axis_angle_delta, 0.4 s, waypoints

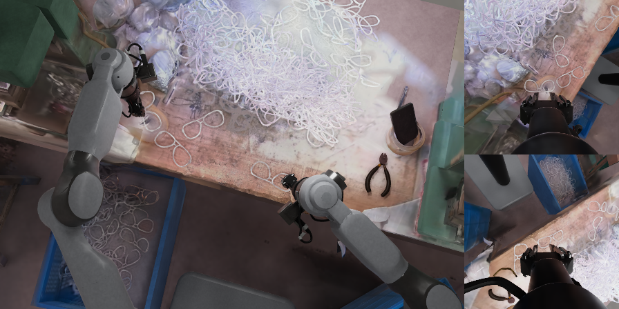R 506 -48 80, 22 18 -96, 47 84 26, 36. L 618 431 77, 3 -6 -100, -85 -53 1, 37. Camera 194 47 1471, 25 6 -97, 27 -96 1

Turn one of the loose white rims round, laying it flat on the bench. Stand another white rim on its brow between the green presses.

right position: 0.3 5.6 -0.8; rotation: -0.74 -0.16 0.65 23.9; gripper: 3.6
left position: 0.0 0.1 -0.1; rotation: -0.11 -0.95 0.29 0.1; gripper: 3.6
